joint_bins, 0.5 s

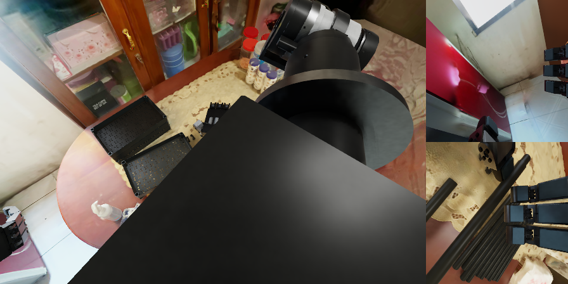R joints 101 -87 -104 -23 92 -98 -49, 346 -477 76, -4 -13 -99, 21 97 -13, 12, tips -109 -71 126, -96 -95 123, -65 -103 118, -43 -121 111. L joints -97 -65 -131 74 -52 -97 -15, 611 420 190, 78 54 -32, 52 -84 -14, 114, tips -112 42 144, -162 175 129, -136 197 129, -109 215 122. Torso joints 134. Base. Head -52 62. Camera 19 -49 929, 29 -37 -88, -79 -62 0

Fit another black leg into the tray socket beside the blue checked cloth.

111 131 128 82 123 126 99 25 128 128 128 128 128 128 128 128 128 128 128 128 128 128 128 128 128 128 128 255 128 128 128 128 128 128 128 128 128 128 128 128 128 128 128 128 128 128
